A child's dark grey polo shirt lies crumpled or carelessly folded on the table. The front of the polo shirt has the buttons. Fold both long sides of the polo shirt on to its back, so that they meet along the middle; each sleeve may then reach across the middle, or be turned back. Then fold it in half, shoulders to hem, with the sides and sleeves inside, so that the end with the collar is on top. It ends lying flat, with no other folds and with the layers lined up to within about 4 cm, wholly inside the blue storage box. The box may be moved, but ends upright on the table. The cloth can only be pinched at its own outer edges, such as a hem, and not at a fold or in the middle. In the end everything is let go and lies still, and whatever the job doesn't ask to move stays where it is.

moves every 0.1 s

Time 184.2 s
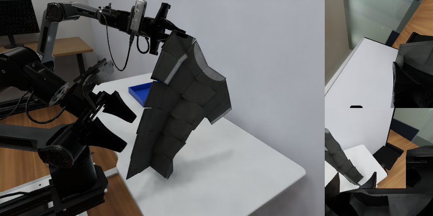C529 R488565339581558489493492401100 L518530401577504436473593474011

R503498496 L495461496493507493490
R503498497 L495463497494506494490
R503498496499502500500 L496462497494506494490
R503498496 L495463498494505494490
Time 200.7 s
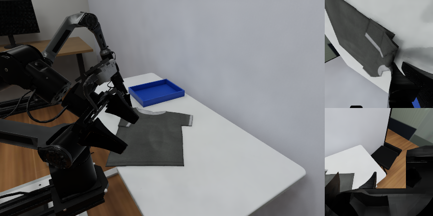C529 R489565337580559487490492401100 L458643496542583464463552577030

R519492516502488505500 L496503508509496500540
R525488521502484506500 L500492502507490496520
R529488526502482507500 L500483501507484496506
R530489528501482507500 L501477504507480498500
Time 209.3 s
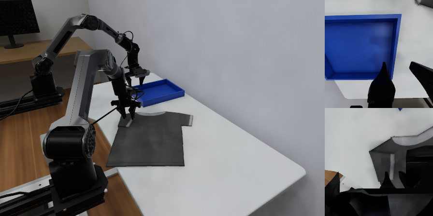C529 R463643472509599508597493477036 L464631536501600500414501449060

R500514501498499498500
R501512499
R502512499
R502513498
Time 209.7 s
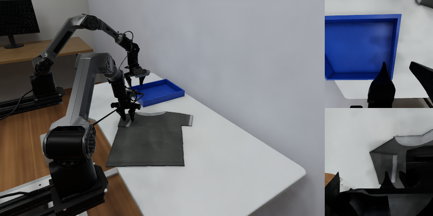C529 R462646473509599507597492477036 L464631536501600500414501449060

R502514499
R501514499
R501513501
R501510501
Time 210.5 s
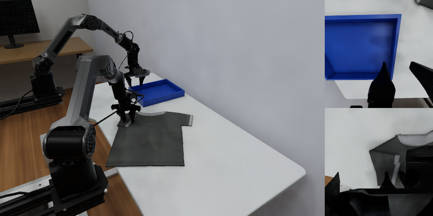C529 R462648473510599506597492477036 L464631536501600500414501449060

R501509499
R501508499
R501508498
R501507498
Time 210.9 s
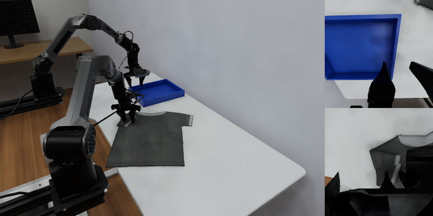C529 R463648473510599507597491477036 L464631536501600500414501449060

R500507498
R500507497
R501500497
R501493497
R505493496
R509493495
R509493495
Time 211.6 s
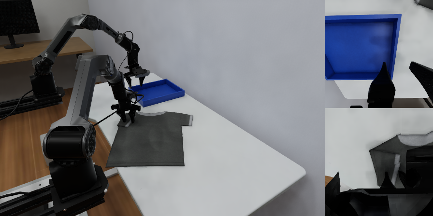C529 R463648473510599507597491477036 L464631536501600500414501449060

R509497497
R507500498
R506502498
R506505498
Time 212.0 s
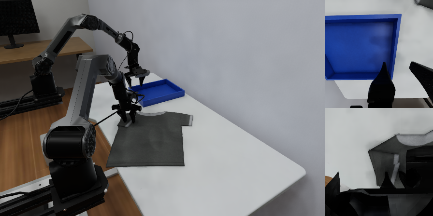C529 R463648473510599507597491477036 L464631536501600500414501449060

R506507498
R506506498
R505506498
R505506497
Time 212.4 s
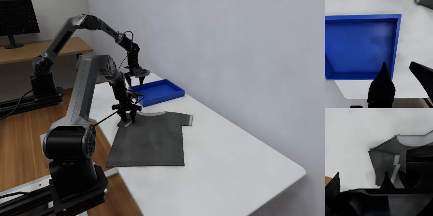C529 R463648473510599507597492477036 L464631536501600500414501449060

R505506497
R505506497
R505506497
R505505497
R505505497
R505505497
R505505497499500500464
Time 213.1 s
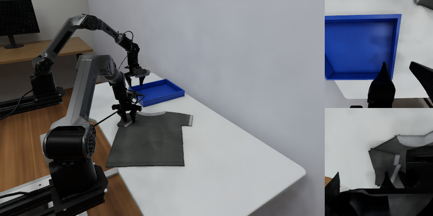C529 R463648473510599507597492477036 L464631536501600500414501449060

R505505496498500500464
R503506495498500500478
R501505493497500500489
R501505493497500500489
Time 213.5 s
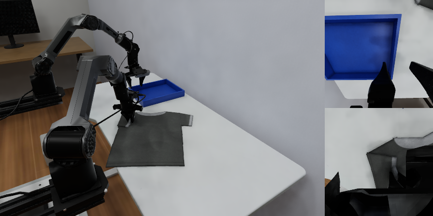C529 R465648474511599509597492477012 L464631536501600500414501449060

R501504494497500500489
R501504495
R500504495
R500503496
R501503496
R501503495
R501503495
R500503496
R500503496
R498494496502498501490
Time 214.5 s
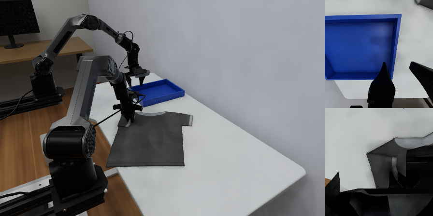C529 R465648474511599509597492478011 L464631536501600500414501449060

R496485496506496502490
R493470495511493503490
R491455499516491503490
R494441508519490502490
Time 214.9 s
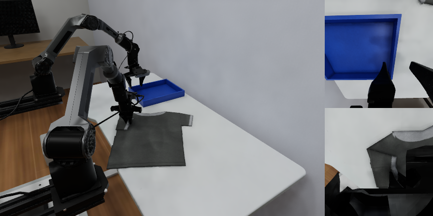C529 R463645468507599514599495485011 L464631536501600500414501449060

R498431517520490500490
R507430517516490496490
R515432515512491494490
R525442513508496495490
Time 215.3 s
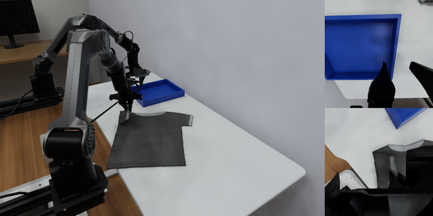C529 R465628471507596527600494495011 L464631536501600500414501449060

R534450510506501496490
R541465508503505497490
R545475508502507498490
R532479509503505498490
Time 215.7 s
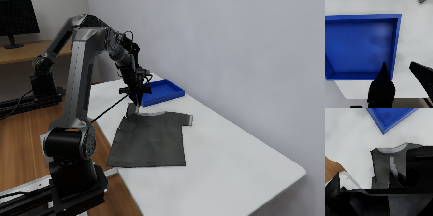C529 R478622471510596526599492490011 L464631536501600500414501449060

R530492508501505499490
R530502508500505499490
R526501508500505499490
R527505508500505500490
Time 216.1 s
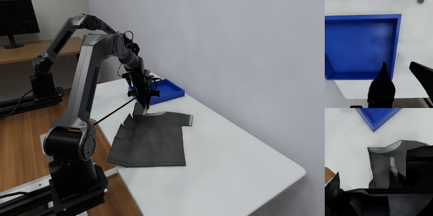C529 R486627471511597521598492484011 L464631536501600500414501449060

R527509509499505500490
R524507510500503500490
R522510508499503500490
R520511509499503500490
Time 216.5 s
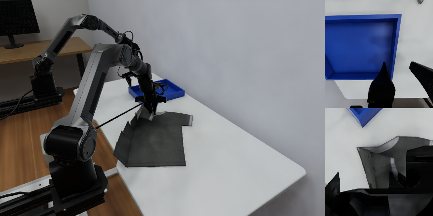C529 R494636471512598515598492481011 L464631536501600500414501449060

R518510510500503500490
R512501509
R510498509501502500490
R509496511501502500490
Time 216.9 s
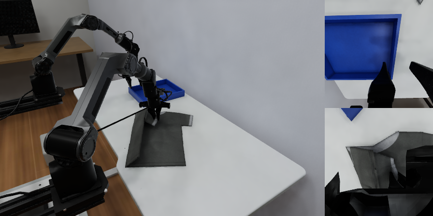C529 R497643471511599511597491479011 L464631536501600500414501449060

R509496511501501500490
R508496510501501500490
R506494509
R505492510502501500490
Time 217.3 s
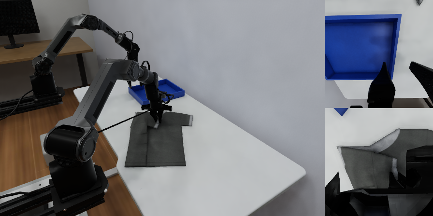C529 R499647471511599508597491478011 L464631536501600500414501449060

R505491511502501500490
R506490511
R506491510502501499490
R505491509
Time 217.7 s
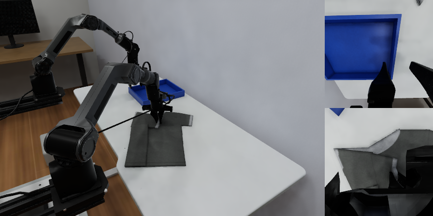C529 R500648472510599506597491478011 L464631536501600500414501449060

R504490508
R503490507
R503490507
R503490507
R503490507
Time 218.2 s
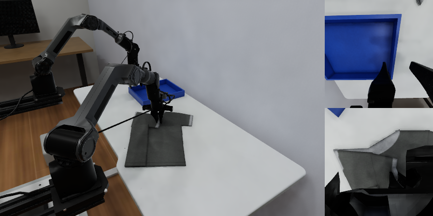C529 R500648472510599506597491478011 L464631536501600500414501449060

R503490506
R502491505
R502492505
R502493504
R501493504
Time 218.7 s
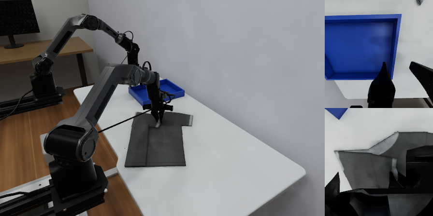C529 R500648473511599507597491478011 L464631536501600500414501449060

R501494503
R501496502
R500498501
hold
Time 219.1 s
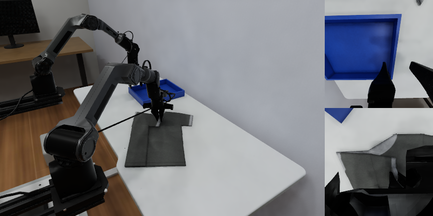C529 R501646473511599508597491478011 L464631536501600500414501449060

hold
hold
hold
R500501500500500500525 L499505499
R500501500500500500525 L499509498
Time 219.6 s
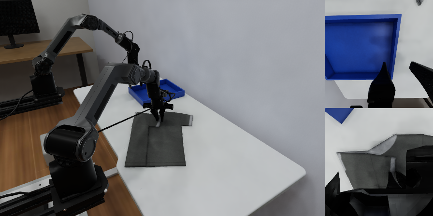C529 R501646474511599508597491478025 L464631536502600500414501449060

R501490498499498500519 L498513497
R501479496498496500500 L496517496
R510474489496493500500 L494521494
R518475481494491500500 L492523494498500503500
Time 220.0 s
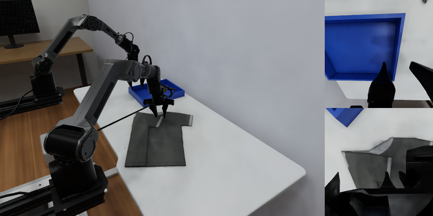C529 R503639473511599509598490482036 L465633536504600501414504449060

R527488474494491500500 L492523494498500503500
R532500470493491501500 L493521494498500503500
R529506473494492501500 L493519495
R529512476494492501500 L493518495
